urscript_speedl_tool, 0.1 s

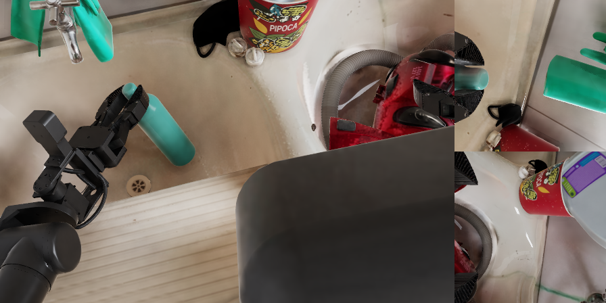R 327 611 411, -41 57 71, 87 1 50, 105. L -178 757 455, 37 17 91, 86 -44 -27, 30. Camera 751, 0 91 41, 100 0 0

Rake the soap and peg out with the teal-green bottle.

speedl(in_tool([0.000, 0.000, 0.000, 0.00, 0.00, 0.00]), a=5) # right
rq_move(0) # right
speedl(in_tool([0.025, 0.026, -0.004, -0.49, -0.31, 0.37]), a=5) # left
rq_move(255) # left
